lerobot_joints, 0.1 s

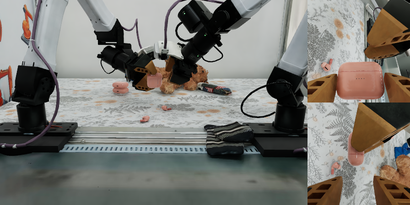R joints 55 71 34 -5 4 -56, 211 -32 119, 49 56 -67, 76 10 64, 39. L joints -27 111 65 -47 67 36, 222 22 103, -42 -83 -38, -63 -4 77, 60. Camera -617 -5 263, 96 3 -27, 3 -100 0
{"right_j1.pos": 55.0, "right_j2.pos": 71.3, "right_j3.pos": 33.9, "right_j4.pos": -4.9, "right_j5.pos": 4.2, "right_j6.pos": -55.9, "right_grip.pos": 42, "left_j1.pos": -26.8, "left_j2.pos": 111.3, "left_j3.pos": 65.3, "left_j4.pos": -46.6, "left_j5.pos": 66.5, "left_j6.pos": 36.2, "left_grip.pos": 65}

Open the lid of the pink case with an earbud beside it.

{"right_j1.pos": 54.7, "right_j2.pos": 71.4, "right_j3.pos": 34.0, "right_j4.pos": -4.8, "right_j5.pos": 3.4, "right_j6.pos": -55.9, "right_grip.pos": 42, "left_j1.pos": -26.8, "left_j2.pos": 111.3, "left_j3.pos": 65.3, "left_j4.pos": -46.7, "left_j5.pos": 66.6, "left_j6.pos": 36.2, "left_grip.pos": 54}
